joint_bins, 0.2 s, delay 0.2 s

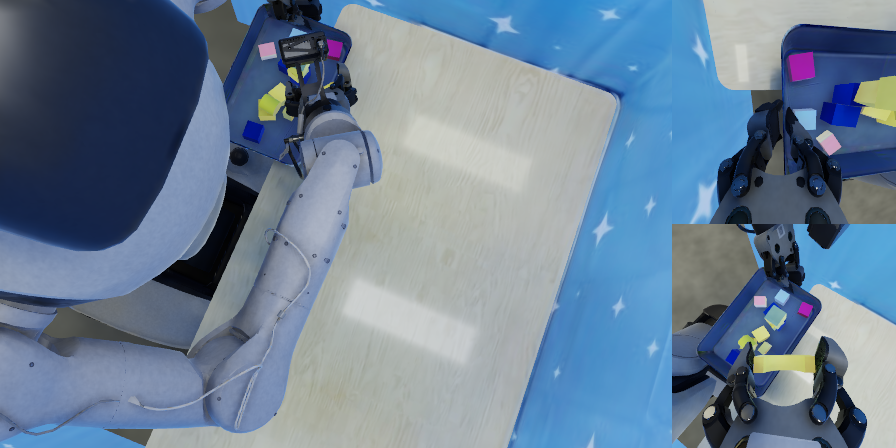R joints -30 -98 -1 -81 -37 -35 42, 124 288 165, -45 62 -64, 81 58 0, 84. L joints 160 -81 -127 -118 54 -34 -21, 45 424 62, 52 -12 -85, 0 -99 14, 2. Camera 308 -59 1103, -6 15 -99, 92 39 0

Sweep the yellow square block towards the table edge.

130 134 132 127 130 128 128 94 115 136 131 125 122 139 112 0
